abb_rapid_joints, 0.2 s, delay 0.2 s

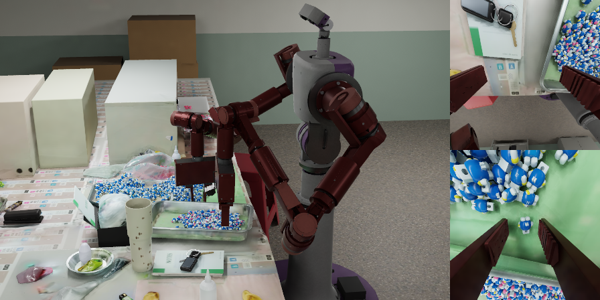R joints 154 -102 -136 -64 41 115 138, 432 29 21, 0 0 -100, -99 -11 0, 36. L joints 38 56 -55 -116 -70 127 -58, 380 393 151, 2 -2 -100, -4 -100 2, 92. Camera 526 1772 852, -10 -93 -34, -99 11 0
T_ROB_R: MoveAbsJ [154.2,-102.3,-136.5,-64.0,41.0,115.5,138.0], vmax, fine, tool0;
T_ROB_R: g_MoveTo 36.2;
T_ROB_L: MoveAbsJ [37.6,56.5,-54.6,-116.0,-69.9,127.4,-58.0], vmax, fine, tool0;
T_ROB_L: g_MoveTo 92.0;

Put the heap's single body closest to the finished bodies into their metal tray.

T_ROB_R: MoveAbsJ [152.9,-102.8,-135.4,-63.6,38.5,115.4,136.7], vmax, fine, tool0;
T_ROB_R: g_MoveTo 35.8;
